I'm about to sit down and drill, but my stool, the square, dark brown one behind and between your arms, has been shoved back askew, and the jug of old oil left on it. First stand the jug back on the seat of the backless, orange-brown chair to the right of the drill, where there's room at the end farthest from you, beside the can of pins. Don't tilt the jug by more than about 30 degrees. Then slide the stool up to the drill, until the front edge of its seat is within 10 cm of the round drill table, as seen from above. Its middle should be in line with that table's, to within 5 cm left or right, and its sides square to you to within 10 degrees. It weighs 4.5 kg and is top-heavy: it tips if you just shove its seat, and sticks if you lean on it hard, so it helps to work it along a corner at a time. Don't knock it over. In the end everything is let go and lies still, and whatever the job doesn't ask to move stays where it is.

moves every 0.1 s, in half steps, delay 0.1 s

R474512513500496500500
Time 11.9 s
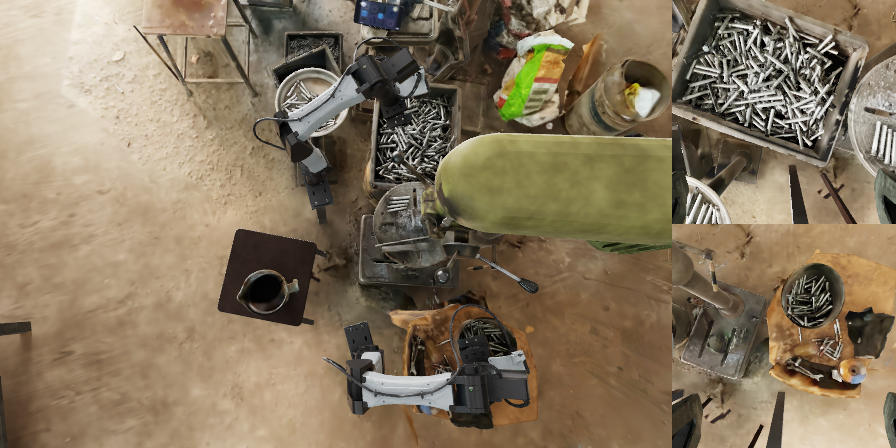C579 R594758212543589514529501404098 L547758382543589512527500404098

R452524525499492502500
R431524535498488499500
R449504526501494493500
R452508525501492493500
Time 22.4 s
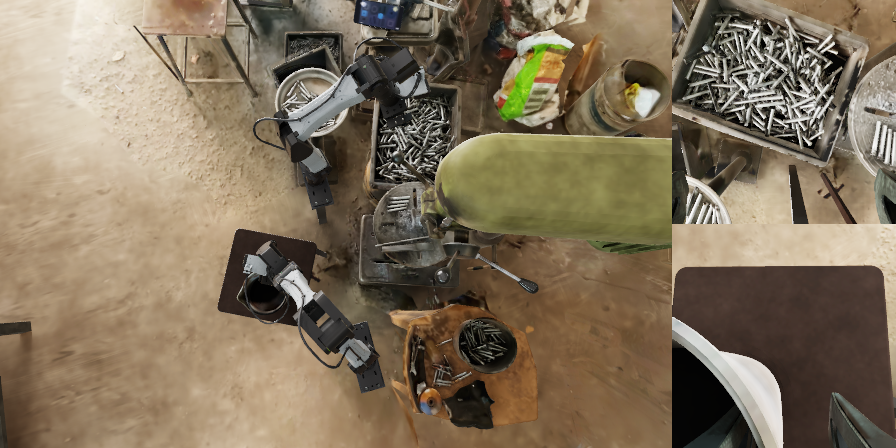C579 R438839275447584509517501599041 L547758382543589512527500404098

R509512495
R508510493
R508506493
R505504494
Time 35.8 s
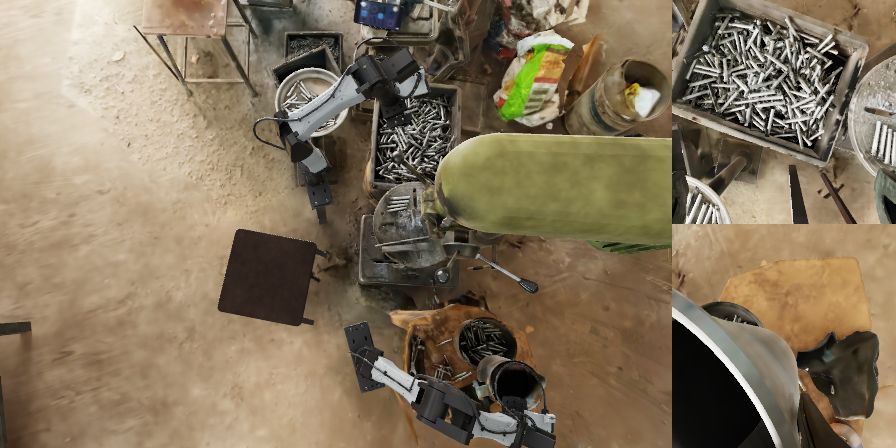C579 R641824166546589507495510401009 L547758382543589512527500404098

R543532434499528504492
R531524448499524504492
R531526448497526503492
R537530448497526503492
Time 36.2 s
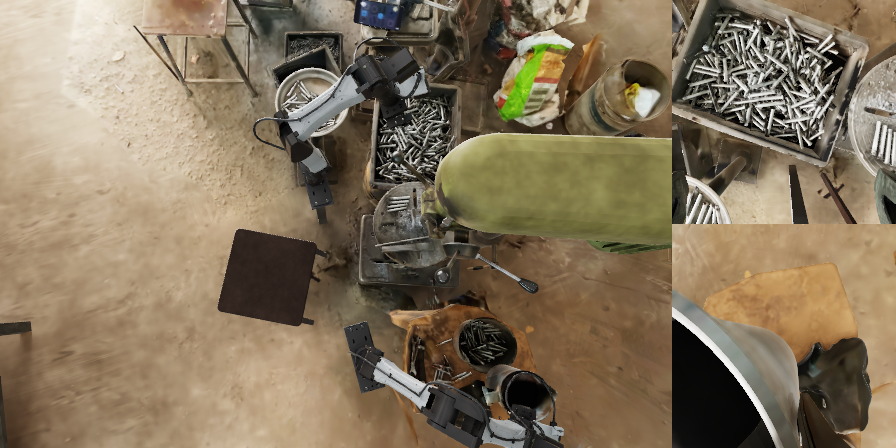C579 R648829158546589502483511402009 L547758382543589512527500404098

R549536442497528503492
R536524452497524503492
R534528458496524502492
R540532460496522502492
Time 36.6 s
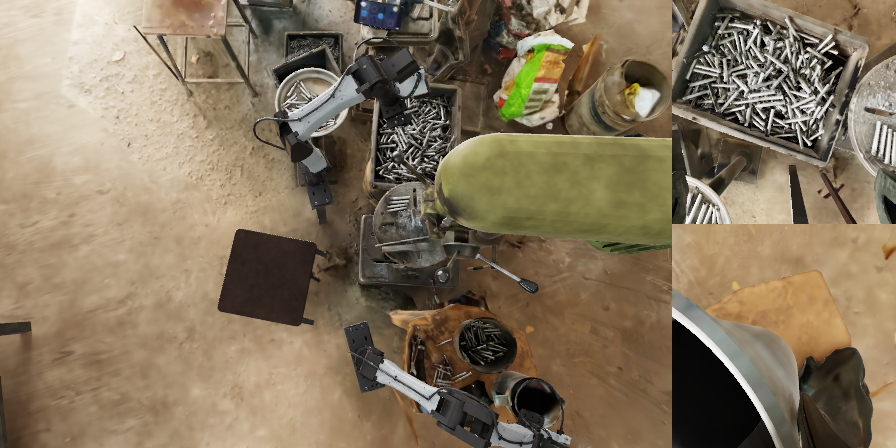C579 R656836152545589498473511404009 L547758382543589512527500404098

R553542460494524501492
R541530469494520501492
R531534474493520502492
R533540478493518502492
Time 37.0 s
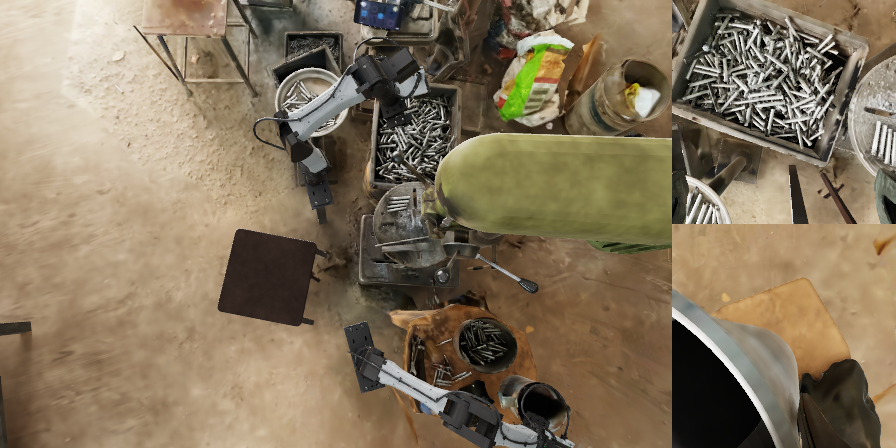C579 R663846147544590494464512408009 L547758382543589512527500404098

R543550481493518499492
R534534486493514499492
R522538492492512501492
R519542495490510500492
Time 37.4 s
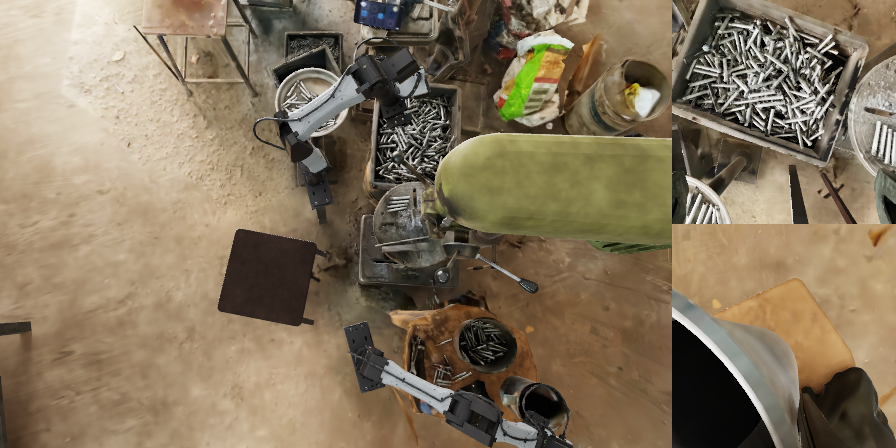C579 R667857145542590492457512411009 L547758382543589512527500404098

R522546492490510497492
R519534489490508497492
R513524490490506500492
R512514489488504498492
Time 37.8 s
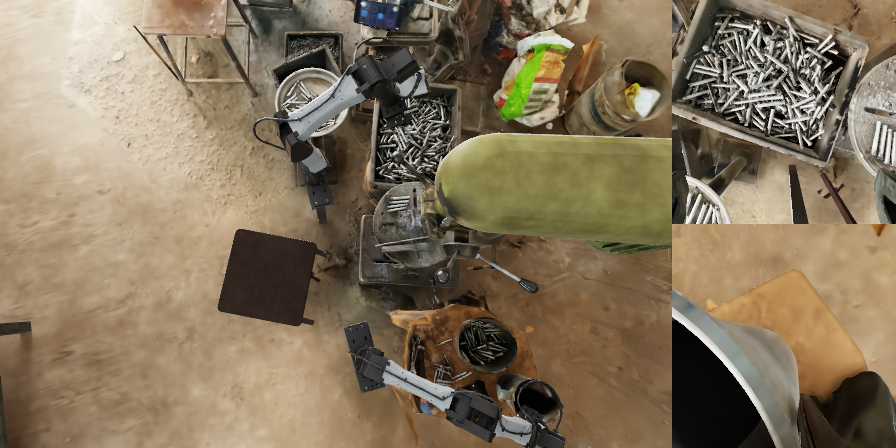C579 R668869145541591491454512412009 L547758382543589512527500404098

R516506487488504496492
R517500488488504496492
R517488488490504497492
R516486490490504497492
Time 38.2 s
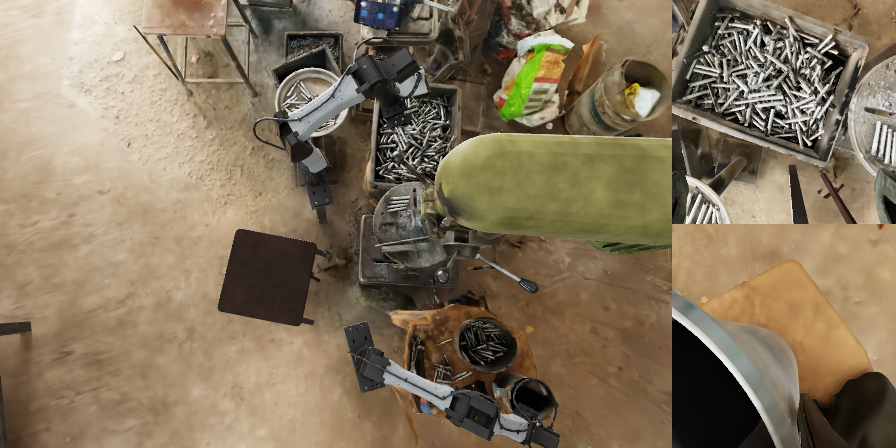C579 R667875145541591491454512412009 L547758382543589512527500404098

R513492490490504497492
R510498490488502498492
R509504492490502500492
R509510492490502500492
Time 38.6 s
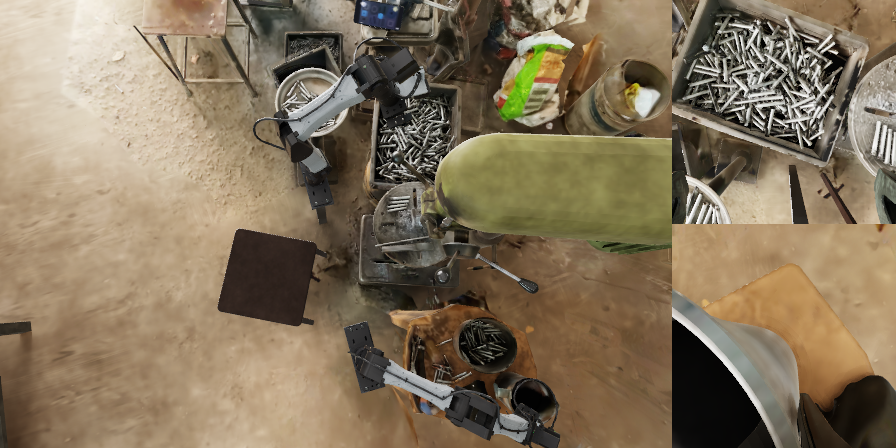C579 R668875145542590491454512412009 L547758382543589512527500404098

R509514492490502500492
R505514494490502500492
R502514494490502500492
R501514496489502501492
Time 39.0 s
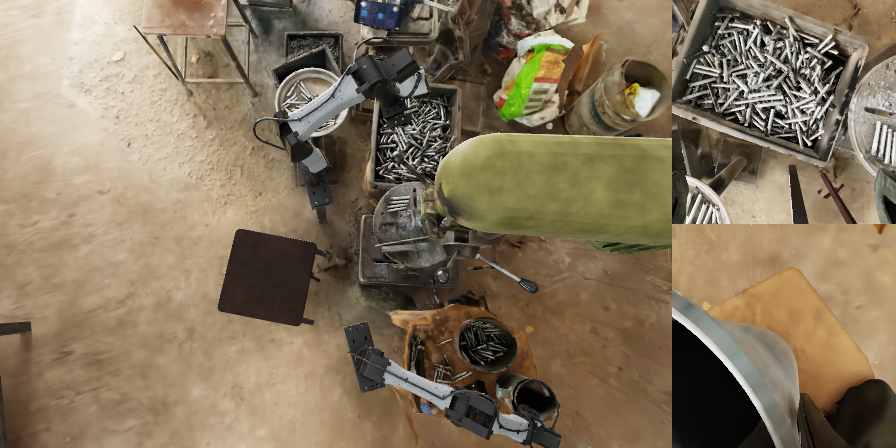C579 R669875145542590490453513412009 L547758382543589512527500404098

R501514496489502501492
R501514496489502501492
R501514496490502500492
R501514496490502502492
R499516494490502502492
R498514496490502502492
R497514495492502504492
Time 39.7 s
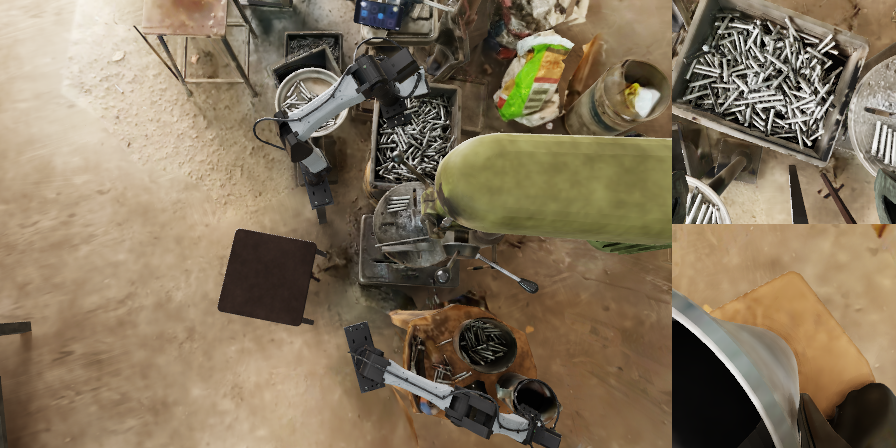C579 R670874144543590490453512412009 L547758382543589512527500404098

R494516495492502504492
R497510497496500502530
R500504500500500500530
R476488501500500510521 L495508481500502500491
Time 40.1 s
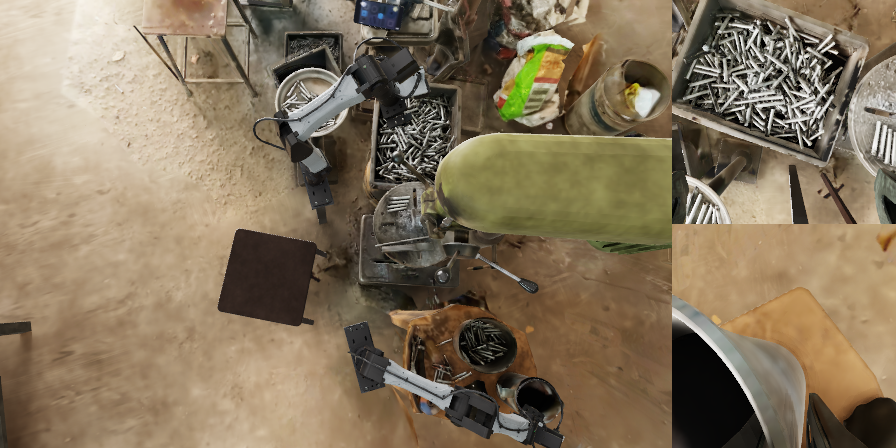C579 R675870144552585490455517412028 L547758382543589512527500404098

R433500503499502527500 L490516461500506500491
R415498501495502532500 L485520445500508500495
R413518497492504535500 L487512459
R404524498491500537500 L487514462501504498490
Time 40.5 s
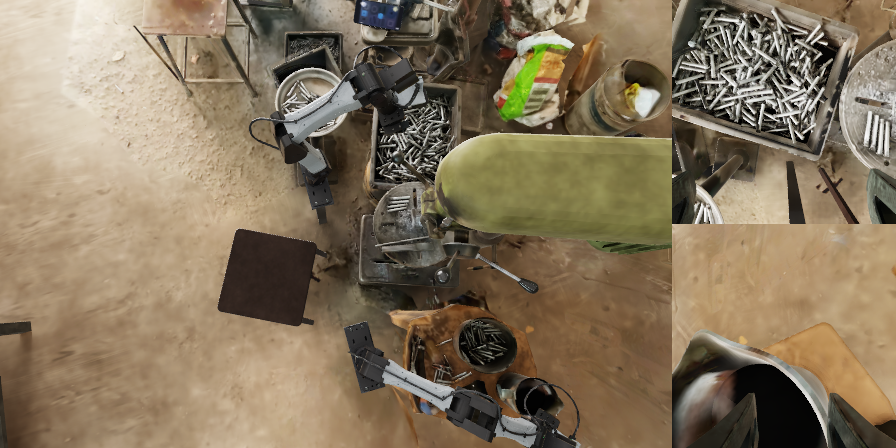C579 R680854145559580493459523412039 L546760376543590510523500403090

R390532499490498541500 L488520457500506500490
R382530503489494542500 L484526446499508502500
R393536499487494541500 L489518460
R383536501484486539500 L486518460500508500490
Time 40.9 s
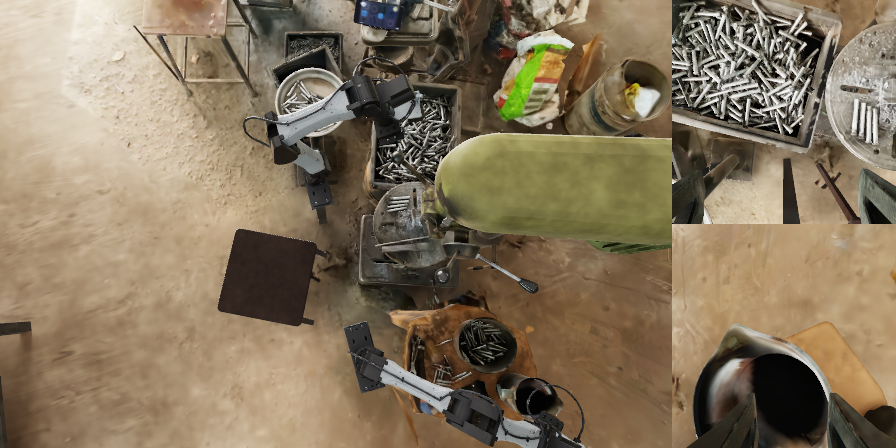C579 R676843147559580494460523411039 L544763368543590507517499402081

R368544504482482542500 L487522456501512498490
R355546504481478543500 L483528445500516500495
R373552498480482541500 L487522459501512498500
R372550500480478538500 L487522462500512500491
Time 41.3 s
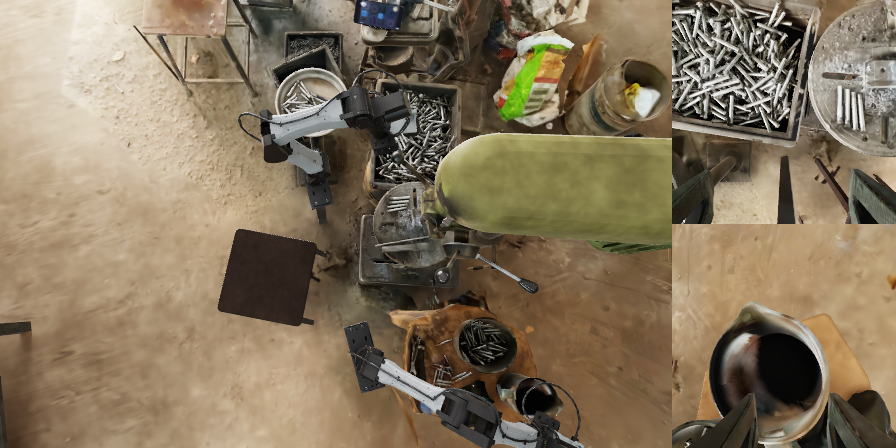C579 R668834150559581496468518407039 L541767360543590503509499400071

R363552505479474539500 L486524460500514500491
R350550511479472542500 L484526453500518500500
R370554506480478541500 L488518464500514500500
R372556515481476539500 L489518466502516501493
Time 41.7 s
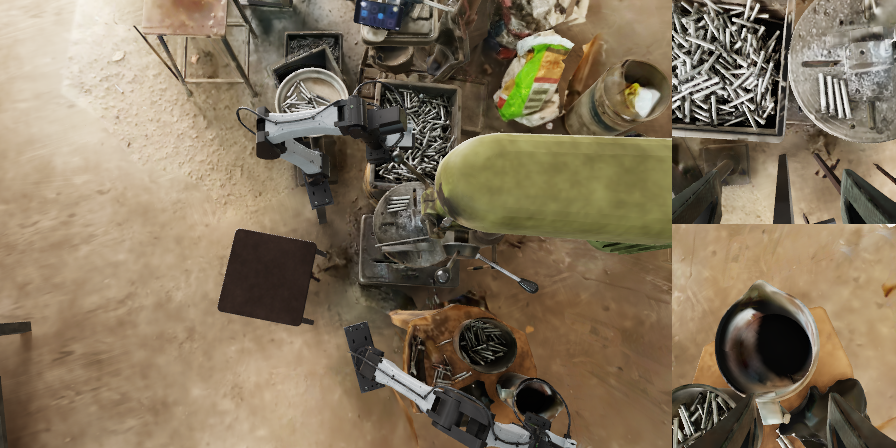C579 R659826152559581497479512403039 L539770353543590499499499400063

R362564528483474540500 L488520464502518501493
R374578522487480541500 L490516474500514500500
R376572523486478540500 L489516473501514498500
R385578515486482540500 L492512475501512498500
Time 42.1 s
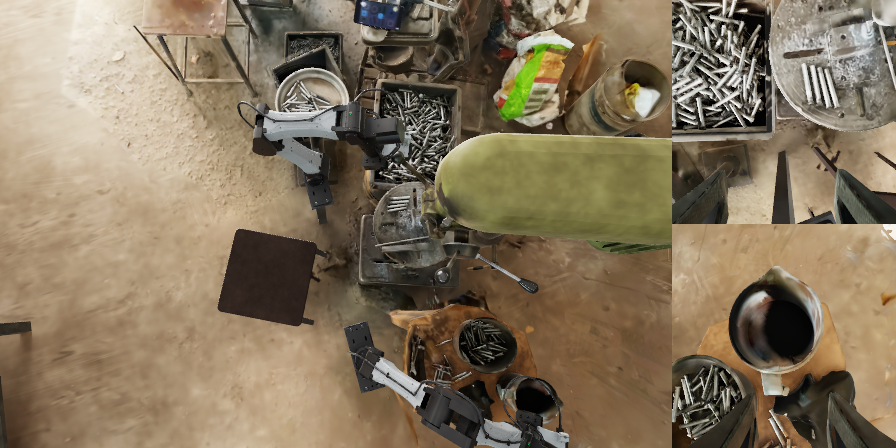C579 R651820156559581500490507401039 L537773348542591495490499400057

R374580532487480541500 L487514469500516500494
R368580546487478541500 L488514464498520499494
R382586536490482541500 L489510466497520497500
R383582540489480540500 L489506463497524497500
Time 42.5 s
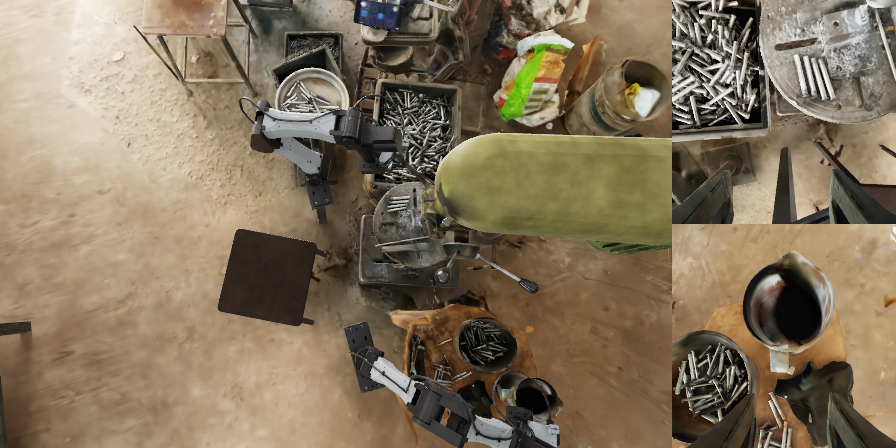C579 R643817161558581502499504400039 L535776345540592495485501401051

R392588536490484541500 L491506470497518497500
R381586553489480542500 L488510464497522497494
R374582561489476542500 L484510459498526496494
R384586548490480541500 L489504466498522496500
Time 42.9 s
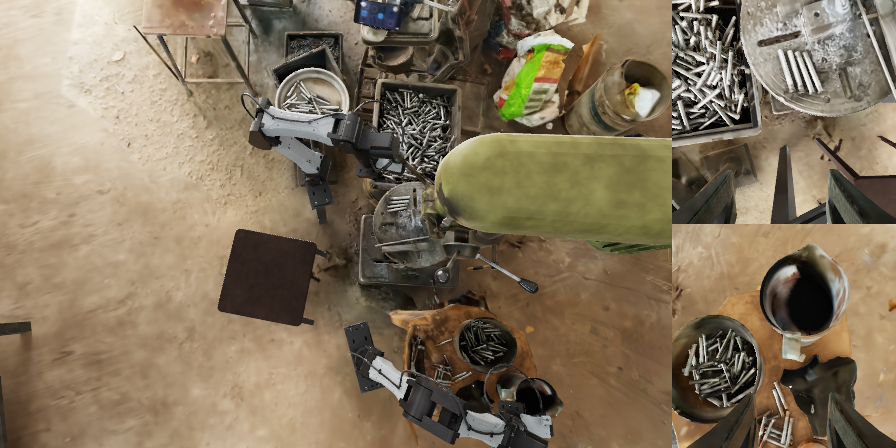C579 R638815167558581505507502400039 L533778341538592492478501402047

R383584550490478541500 L489502466497524495500
R392594532489484542500 L495496471497520495500
R395594529489488542500 L495494471498522493500
R387590538489484542495 L492496465498526493495
